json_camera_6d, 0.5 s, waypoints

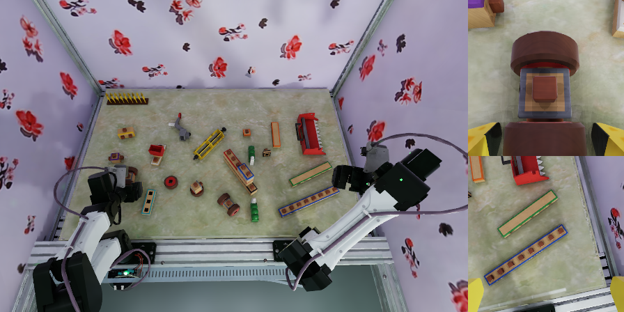R 346 65 695, 7 -4 100, 98 16 -6, 93. L -404 112 939, -3 -24 97, 100 -2 3, 67. Camera 912, 2 -48 -88
{"right": {"position": [0.346, 0.065, 0.695], "rotation": [0.160, -0.986, -0.049, 0.985, 0.163, -0.059], "gripper": 0.093}, "left": {"position": [-0.404, 0.112, 0.939], "rotation": [-0.011, -0.971, -0.237, 0.999, -0.018, 0.027], "gripper": 0.067}}

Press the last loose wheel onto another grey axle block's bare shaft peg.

{"right": {"position": [0.346, 0.065, 0.695], "rotation": [0.159, -0.986, -0.049, 0.985, 0.162, -0.059], "gripper": 0.093}, "left": {"position": [-0.397, 0.115, 0.899], "rotation": [-0.015, -0.976, -0.216, 1.000, -0.018, 0.013], "gripper": 0.068}}
